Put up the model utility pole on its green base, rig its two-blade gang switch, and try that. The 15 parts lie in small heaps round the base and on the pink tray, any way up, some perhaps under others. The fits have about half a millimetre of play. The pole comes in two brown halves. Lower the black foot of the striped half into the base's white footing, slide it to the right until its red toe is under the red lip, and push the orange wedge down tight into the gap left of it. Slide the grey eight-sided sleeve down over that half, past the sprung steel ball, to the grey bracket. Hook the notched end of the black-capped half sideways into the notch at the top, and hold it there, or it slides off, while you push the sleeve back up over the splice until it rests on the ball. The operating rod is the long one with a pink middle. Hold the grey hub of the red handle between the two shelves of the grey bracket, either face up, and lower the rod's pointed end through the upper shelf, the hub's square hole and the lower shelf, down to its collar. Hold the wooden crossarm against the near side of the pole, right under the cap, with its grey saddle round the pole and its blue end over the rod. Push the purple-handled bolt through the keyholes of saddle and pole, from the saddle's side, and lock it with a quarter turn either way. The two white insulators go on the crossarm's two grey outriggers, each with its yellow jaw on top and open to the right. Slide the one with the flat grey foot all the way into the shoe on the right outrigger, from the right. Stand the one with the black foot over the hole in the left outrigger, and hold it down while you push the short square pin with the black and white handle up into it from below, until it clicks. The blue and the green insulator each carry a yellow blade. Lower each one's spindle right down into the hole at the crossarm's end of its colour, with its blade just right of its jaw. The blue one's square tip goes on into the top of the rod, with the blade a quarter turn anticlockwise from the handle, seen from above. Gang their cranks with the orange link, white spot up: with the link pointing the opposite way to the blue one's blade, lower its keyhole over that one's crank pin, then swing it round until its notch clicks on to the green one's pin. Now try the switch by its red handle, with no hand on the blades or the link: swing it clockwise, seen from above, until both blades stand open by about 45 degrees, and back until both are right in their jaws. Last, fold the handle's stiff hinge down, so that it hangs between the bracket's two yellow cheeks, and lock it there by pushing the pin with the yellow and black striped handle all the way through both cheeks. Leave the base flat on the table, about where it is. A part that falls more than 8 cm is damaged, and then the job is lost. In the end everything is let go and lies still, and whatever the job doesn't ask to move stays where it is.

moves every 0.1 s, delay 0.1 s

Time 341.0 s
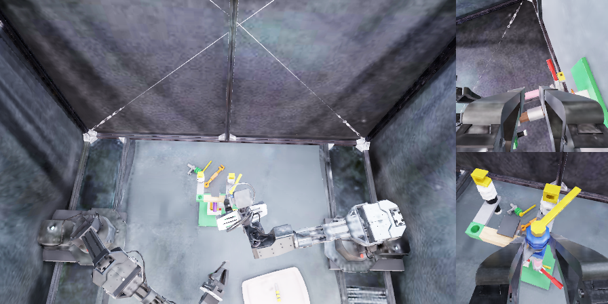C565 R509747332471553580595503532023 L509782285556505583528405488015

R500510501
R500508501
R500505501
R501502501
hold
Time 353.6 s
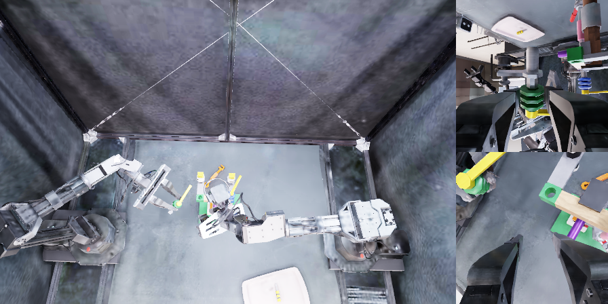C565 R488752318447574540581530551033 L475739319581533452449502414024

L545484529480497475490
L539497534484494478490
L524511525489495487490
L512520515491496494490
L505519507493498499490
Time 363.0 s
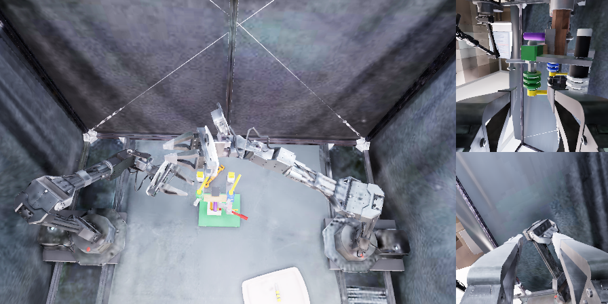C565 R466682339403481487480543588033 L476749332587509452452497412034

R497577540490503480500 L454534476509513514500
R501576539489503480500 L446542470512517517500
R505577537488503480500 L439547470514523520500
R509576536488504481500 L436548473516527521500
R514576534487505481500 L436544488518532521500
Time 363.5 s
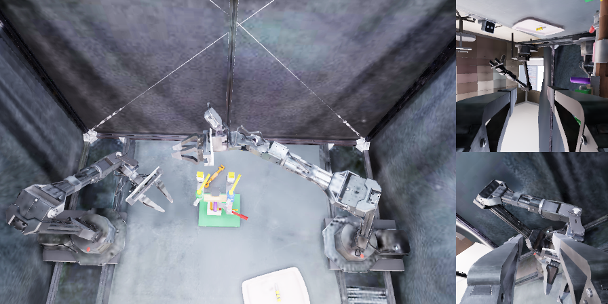C565 R468719356401513492502562578033 L449768320561543433427496431034

R518576533486505481500 L437540501519535520500
R523575531486506481500 L448531526520537518500
R526575530485507481500 L458524545521539516500
R530574527485507481500 L480517563521539513500
R533574523484507481500 L498513573521539510500
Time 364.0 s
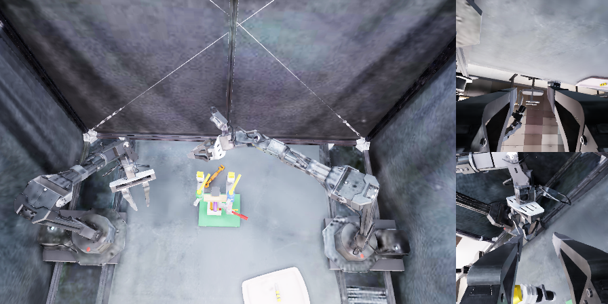C565 R478749367408538495526573563033 L430779332512571430404490473034

R538572520484508482500 L519512575519536505500
R541571518484508482500 L533511574518534502500
R545569514483509482500 L548512565517531499500
R548568511483509481500 L558513558515529497500
R551565507483509481500 L567516547514527495500
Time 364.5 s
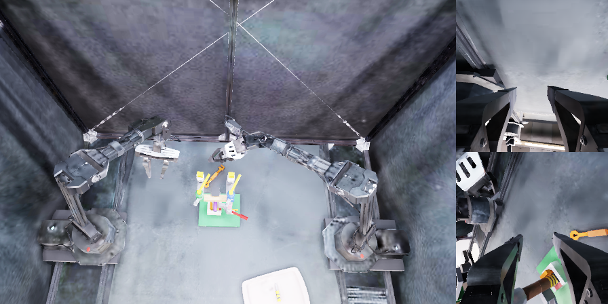C565 R497779374421561493555574538033 L445785362481585452402488519034

R552562503483509481500 L571517539513525494500
R549553500484508483500 L576518528512524492500
R544544497486507485500 L578519520511524491500
R535532496489505489500 L575519509509522490500
R527523496492504491500 L571519503508520490500
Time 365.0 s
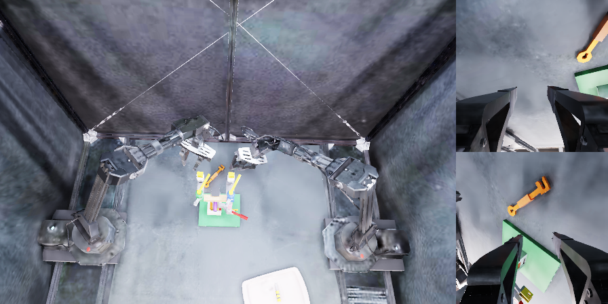C565 R517800374438577485575564515033 L475796373476593471414493550034

R516513497495502495500 L559516498506516491500
R507507498497501498500 L548513496506513492500
R502503498 L530511497505508494500
R501502499 L516511498504504495500
R501502499 L509504502503502496500
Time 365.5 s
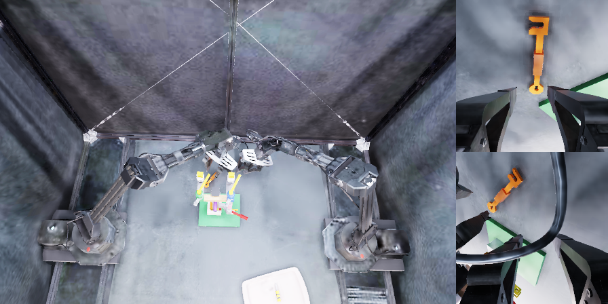C565 R521803373441579483578561512033 L492805371479595479422497563034

R501502500 L505500503502502497500
L503497502502502498500
L503496502
L503495502
L503494502
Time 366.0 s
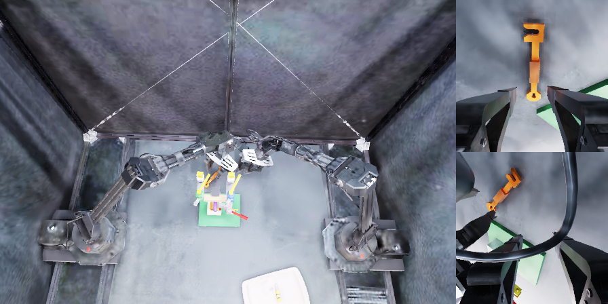C565 R521804373441579482578561511033 L492807371480596479423497563034

L503494502
L503494501
L503494500
L502495500
L501494501
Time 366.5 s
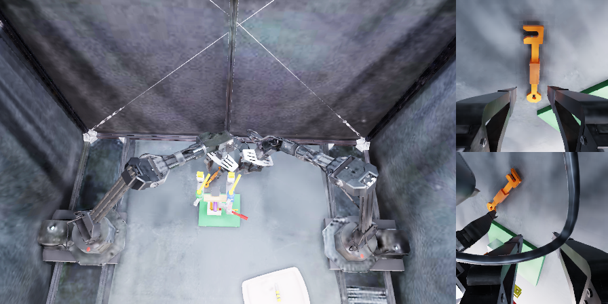C565 R521804373441579483578561511033 L493807371480596480423497564034

L501495501
L500497501
hold
hold
hold
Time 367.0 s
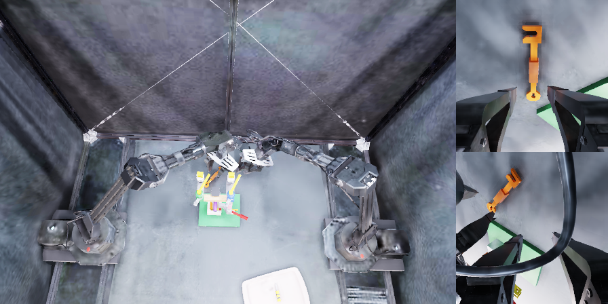C565 R521804373441579483578561511033 L493806372481596481423498564034

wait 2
R507488496502501501500 L501500500500500500495
R514476492503502502500 L500500500500500500495
R527455483505503504500 L505495506505499496500
R537443477506503505500 L510490510510499492500
R539437472509503507500 L513488515514499487500
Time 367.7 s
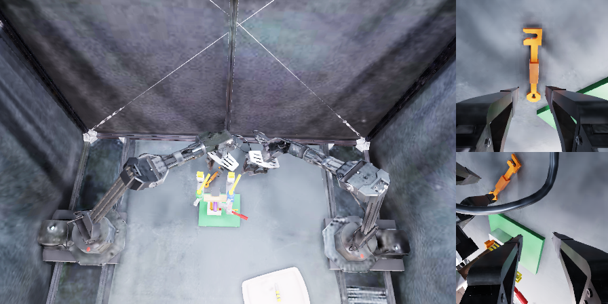C565 R529793368438578487577563511033 L494804374485598486423498564029

R538437469511502508500 L514491514516500486500
R507451487510499508500 L509504509511500490500
R478466507508497506500 L504515504506500496500
R468481513505495504500 L500516500
R469487511504495503500 L499510498
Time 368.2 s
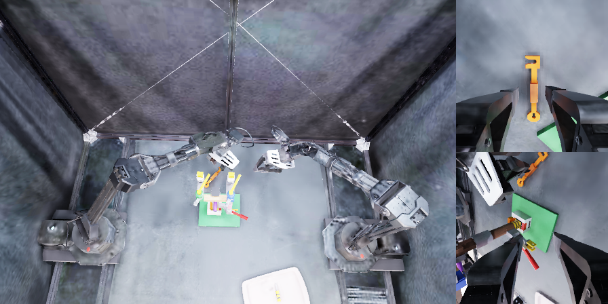C565 R532773365431572497570569519033 L498803378499600501423499564029

R480494505502497502500 L499508497
R488496502 L499506497
R493499499 L499506498
R494499499 L499506498
R494499499 L500506498
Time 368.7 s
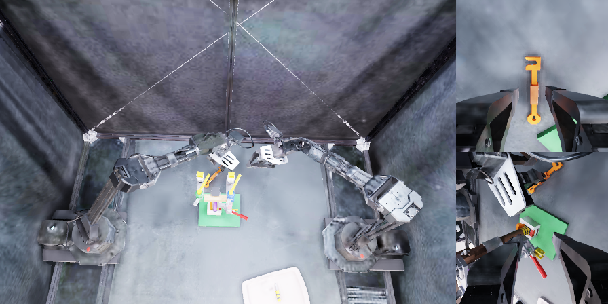C565 R528772367430571497569569521033 L498804378499600501423498564029

R495499499 L500505498
R496499499 L499505498
R497498499 L499504499
L499503500
L500503500
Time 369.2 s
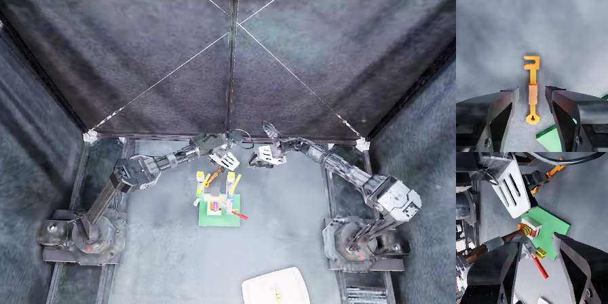C565 R527772366429571496568569522033 L498804378499600501423498564029

L500503500
hold
hold
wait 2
L500507501500499500500
L500516501501498500500
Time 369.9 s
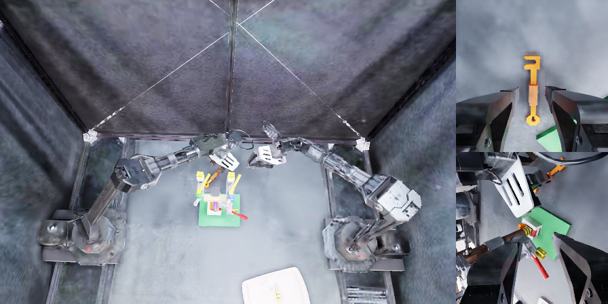C565 R527772366429571496568569522033 L498806377498600501423498564029

L500519501
L499521500501499501500
L499519499
L498518498
L498512499
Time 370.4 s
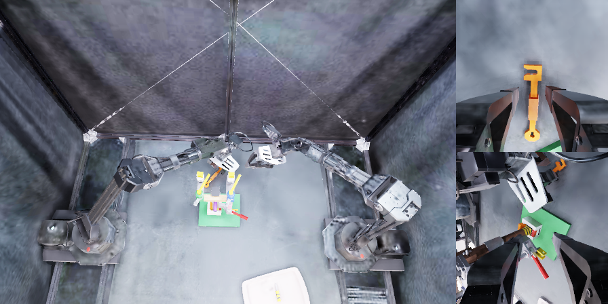C565 R527772366430571496569569522033 L498813378498600502422497562029

L499506499
L498503499
L498501499
L498501499
L499501500500500500471
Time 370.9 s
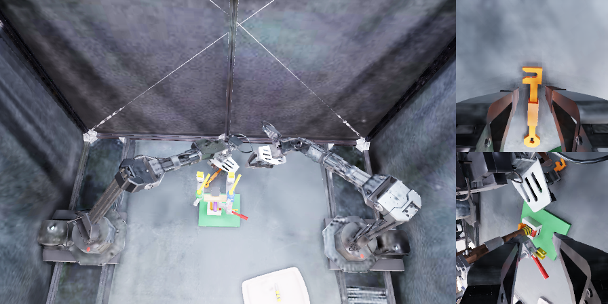C565 R527772366430571496569569522033 L498815378497600502422497562029

L499500500500500500471
L500500499500500500485
L500500500500500500494
L500500500500500500494
L500500500500500500494
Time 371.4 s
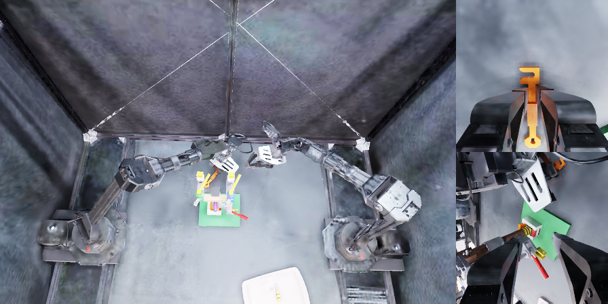C565 R527772366430571496569569522033 L498815378497600502422496562007

L500494500
L501488501
L501480501
L503471502
L505467503501500497494
L506466504502500496494
L506473503502500497494
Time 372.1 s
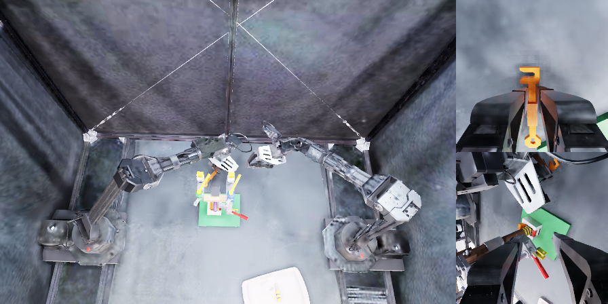C565 R527772366430571496569569522033 L497810377495600501422496562007

L506481504502500497494
L505485503501500497494
L505486503501500497494
L506486503502500497494
L506486504502500497494
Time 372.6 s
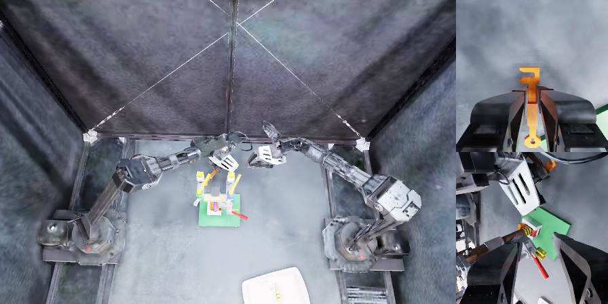C565 R527772366430571496569569522033 L497808377495600501422496562007

L504488503
L502493502
L501497501
hold
hold
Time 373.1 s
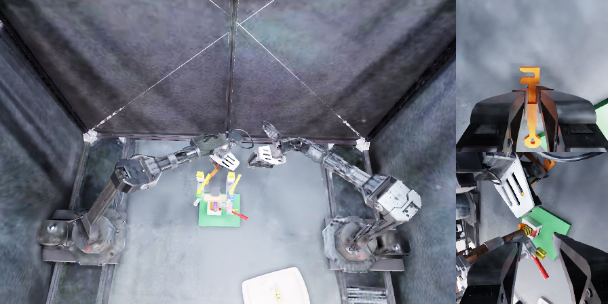C565 R527772366429571496569569522033 L498805378497600502421497562007

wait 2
R502508490497496499500 L500489500501500498494
R504515480494492499500 L500478500502500497494
R513526464488485500500 L499462499503500494494
R520535451483481500500 L497456498504500493494
R526533440478478504500 L494457497504500494494
R530527435475477508500 L493462496503500495494
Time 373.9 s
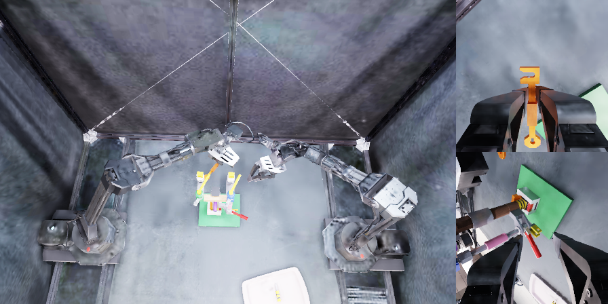C565 R531781350433566468561575527033 L499788378507599508421501562007

R527510432472479517500 L493473496502500496494
R523497432471481523500 L494482496502500498494
R512482439473488528500 L495494497
R503474444474493531500 L496502498
R492474453480498526500 L497507498
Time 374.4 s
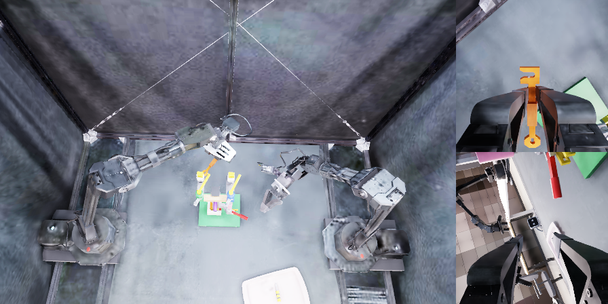C565 R537779323430522433523597508033 L498778378513599511421503562007

R485478456484500521500 L497507498
R484487466490501512500 L497507498
R486494475494501506500 L497507498
R493498487497501502500 L498505499
R499500493 L500503499
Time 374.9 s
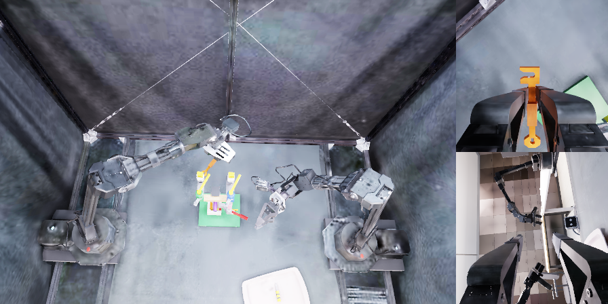C565 R530773311427499431503600496033 L497779377511599511421502562007

R503501496 L500502499
R504502496 L500502499
R504501496
R504501496
R503500497
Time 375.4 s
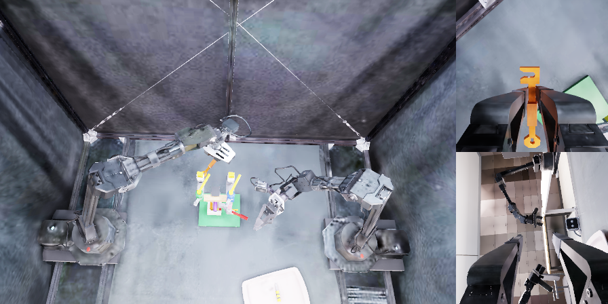C565 R530773310427499432504600495033 L497779377511599511421502562007

R502500498
hold
hold
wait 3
L497499500502507502494
L494497500505514504494
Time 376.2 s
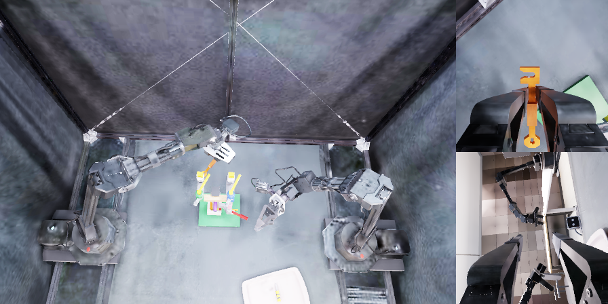C565 R531773310427499432503600494033 L497779377511599511423501563007

L488482502511525506494
L483466505516532506494
L482448509521536506494
L484438511523536504494
L490428511527534502494
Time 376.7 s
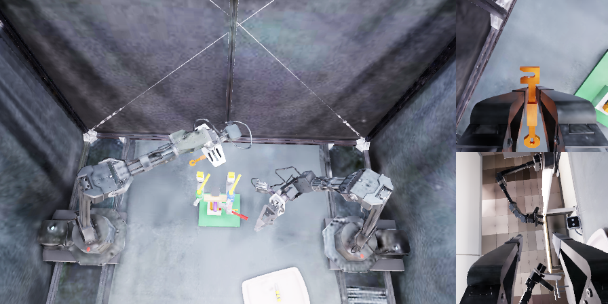C565 R531773310427499432503600494033 L491766380510595529462477590007

L495422510530532500494
L505417503531528496494
L513417498530524494494
L523420490528520490494
L531423484527518487494
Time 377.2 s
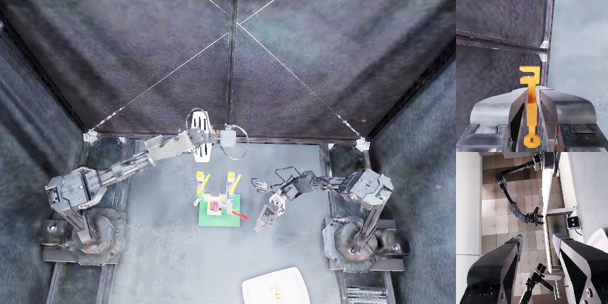C565 R531773310427499432503600494033 L494732381533575558498439579007

L539425474524517484494
L544430467522516484494
L548442458519516485494
L550450451517516486494
L552468443515517491494
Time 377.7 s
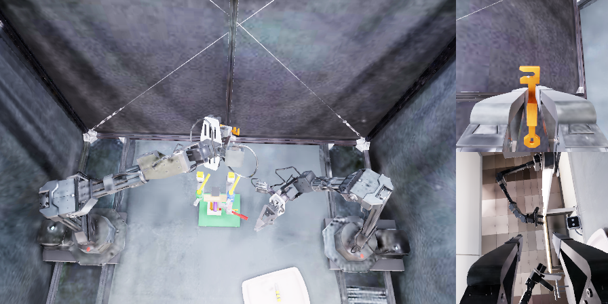C565 R531773310427499432503600494033 L513705366562544565501417556007

L553484440515517495494
L551504437517517502494
L547515436520517508494
L540530438524517516494
L535540441528516520494
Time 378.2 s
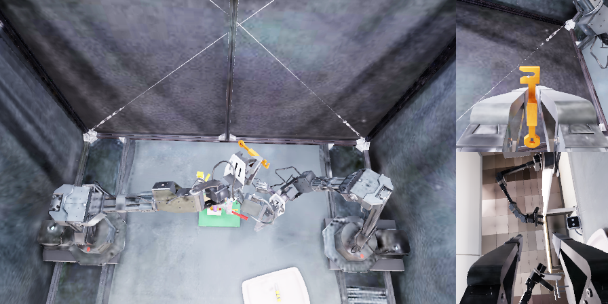C565 R531773310427499432503600494033 L533706337576532556519406528007

L525547451531514524494
L517554458533512528494
L508553469534510529494
L503552475534509529494
L498549482534508529494
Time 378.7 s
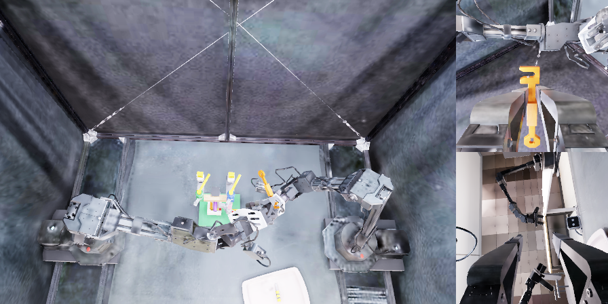C565 R531773310427499432503600494033 L540727317574535558559426469007

L495547485534507530494
L492543490534507530494
L489540493534507530494
L487537496534506530494
L486535497535506530494
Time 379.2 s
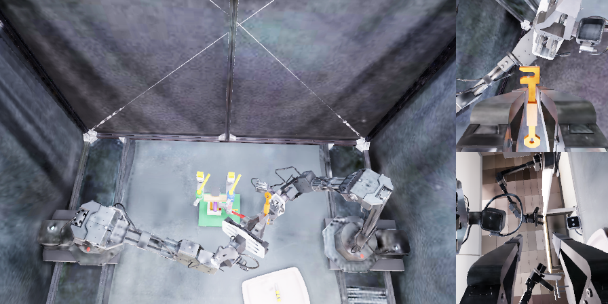C565 R531773310427499432503600494033 L537743312566535566574477437007

L485532499535506531494
L484530500535505531494
L482527502534505531494
L481525503535505532494
L481523503535504532494
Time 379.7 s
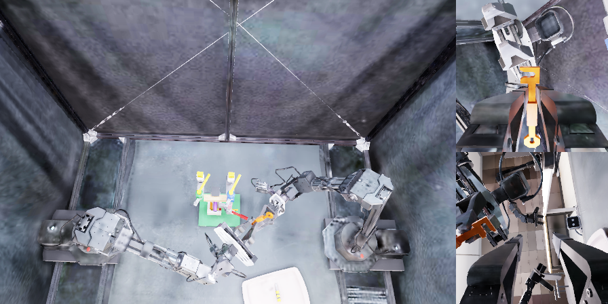C565 R531773310427499432503600494033 L529755311559528576562545436007

L481521503535504532494
L481520503535503532494
L481519503535503532494
L483517500533503530494
L485517498531503528494
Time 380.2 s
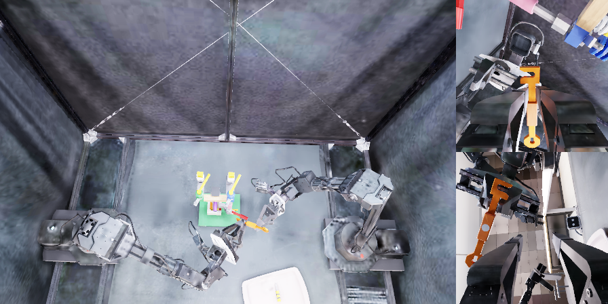C565 R531773310427499432503600494033 L521763312554514583525592469007

L490519495524503520494
L494523493518504515494
L497525495511502509494
L499526498507501505494
L499518500504500503494
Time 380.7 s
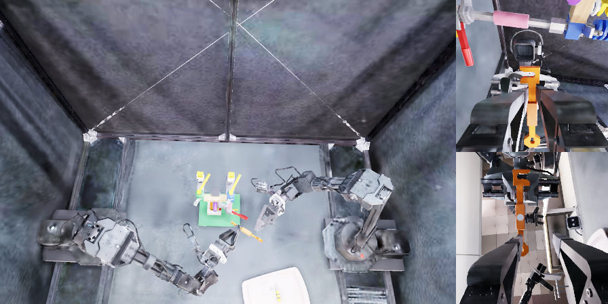C565 R531773310427499432503600494033 L518771310556506583506599489007

L499510502503499502494
L499505502503499501494
L499503502
L499503502
L499503501
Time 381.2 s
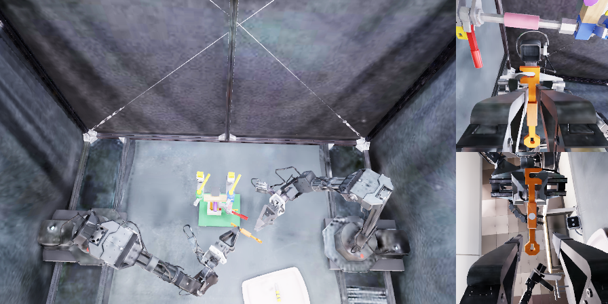C565 R531773310427499432503600494033 L518773310556505583505599490007

L499502501
hold
hold
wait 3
R492498493499501499500
R485497487499503499500
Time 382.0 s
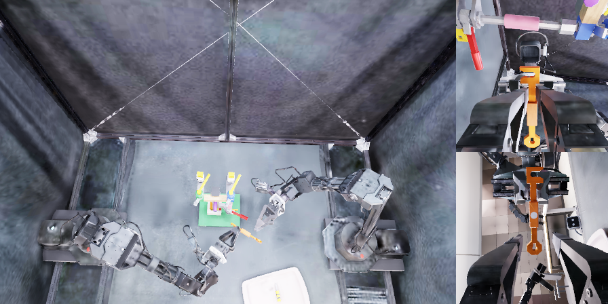C565 R529773309426499432504600494033 L518774310555504583505600492007

R482497483
R483496484
R489496491
R494495498
R497495502
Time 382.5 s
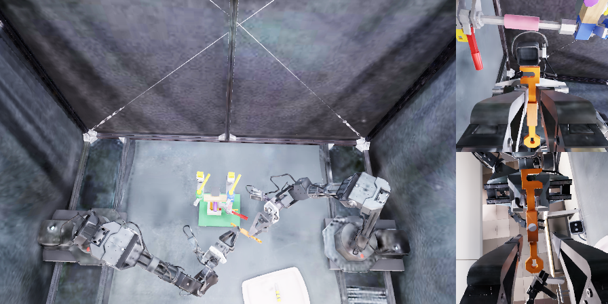C565 R525773304426499433506600493033 L518774310555504583505600492007

R498495502
R498495502
R498495502
R498496502
R499497502
R499498501
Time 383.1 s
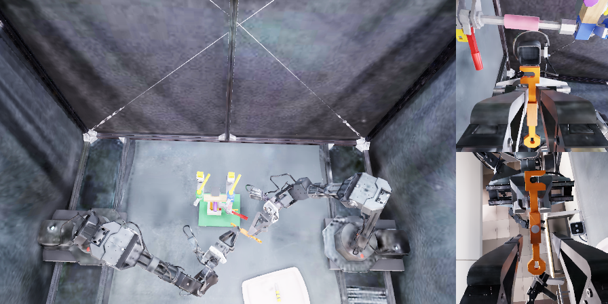C565 R524773304425499433505600493033 L518774310555504583505600492007

hold
hold
R500499501500500500467
R500500500500500500467
R500500500500500500480
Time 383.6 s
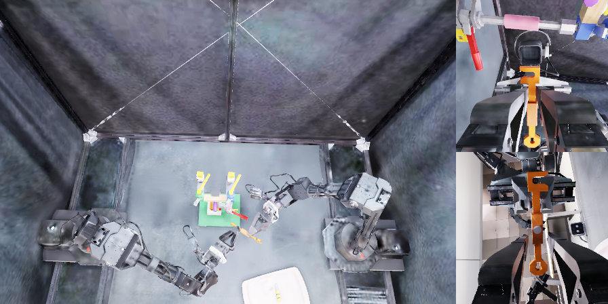C565 R524772304425499433505600493011 L518774310555504583505600492007

R500500500500500500490
R500500500500500500490
R500500500500500500490
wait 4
L500500501500500500514
L500499501500500500513
L500500500500500500509
hold
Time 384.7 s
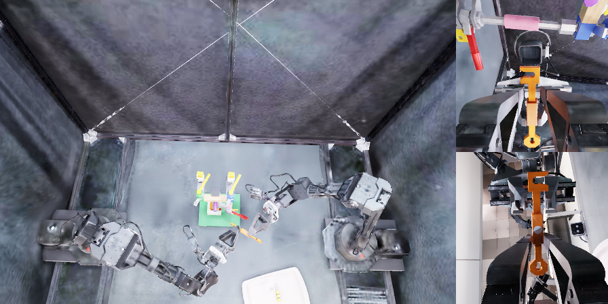C565 R524772304425499433505600493011 L518774310555504583505600492019

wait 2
L495500493
L491500486
L485499475
L480498467
R503504506508499501490 L469498479496502505500
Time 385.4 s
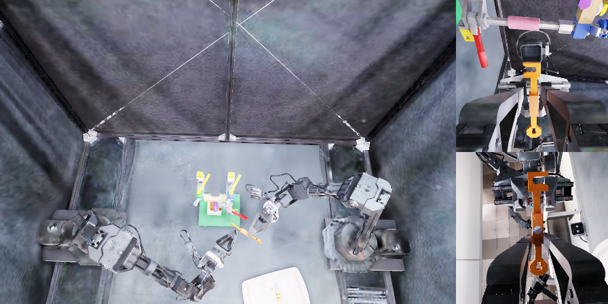C565 R524772304425499433505600493011 L513774304555504583504600492019

R505507512516499502490 L461498493492504510500
R520515525528501501490 L459504528487506515500
R533521534537502500490 L460512553483507518500
R542510519537491502490 L461524567482507517500
R544498497533478503490 L461532569483506515500
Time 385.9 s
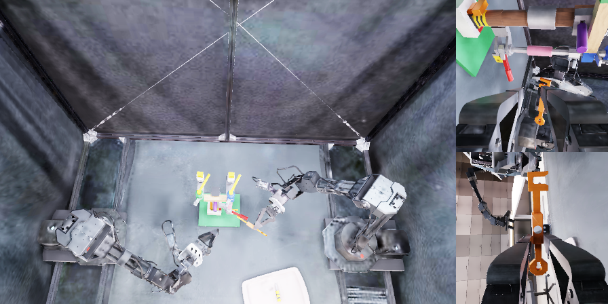C565 R533776313427524436501594534011 L496779314559531574481595475019

R536482477525465504490 L472537556487505511500
R527473472519458503490 L483538546490504508500
R519468472516455501490 L498534532494502505500
R514466476516454499490 L507529524497501502500
R505465485518456498490 L510526517
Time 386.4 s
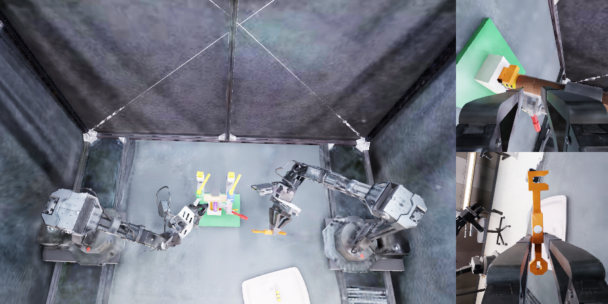C565 R545762302478548415464577553011 L490794334559547566470588464019

R498466493520457497490 L511522514
R482467502524460500490 L508513510
R470467508528463504490 L506506506
R449471513530470511490 L505502502
R434475515531474517490 L504502502
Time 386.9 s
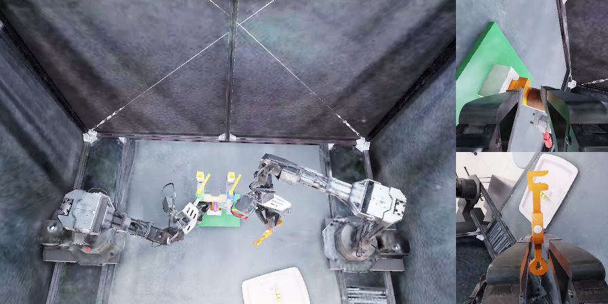C565 R536748304516576437434556550011 L492798337559548565468588464019

R425484518528481523490 L504501501
R423491519524486527490 L503502501
R433501523520491525490 L503501501
R444508524517495523490 L503501501
R465516518511498514490 L503501501
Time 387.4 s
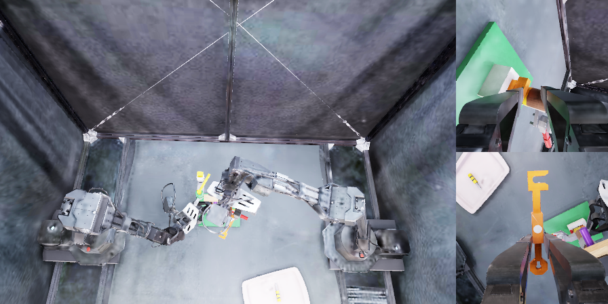C565 R507745314495595470411509545011 L492798337559548566469588464019

R482521510506499507490 L503501501
R493518503502500502490 L503501501
R497508499 L503501501
R499500498 L503501501
R500498498 L503501501
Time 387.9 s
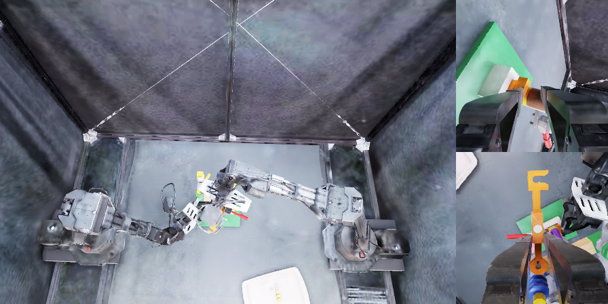C565 R502751317490596475410502544011 L492798337559548566469588464019

R500497498 L503501501
R500497498 L503501501
R500497498 L503501501
R501497498 L503501501
R500499498 L503501501
